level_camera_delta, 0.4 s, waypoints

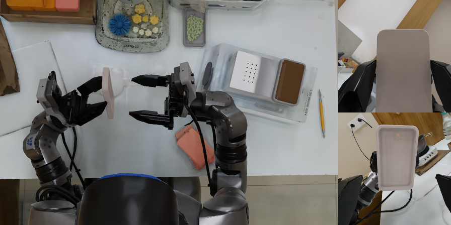R -9 693 73, -99 -8 10, 4 55 83, 82. L -74 684 80, 76 -53 38, 1 -56 -83, 59. Camera 888, 8 99 6, 100 -8 0

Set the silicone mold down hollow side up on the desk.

R496498498500499502500 L503494497502503497490
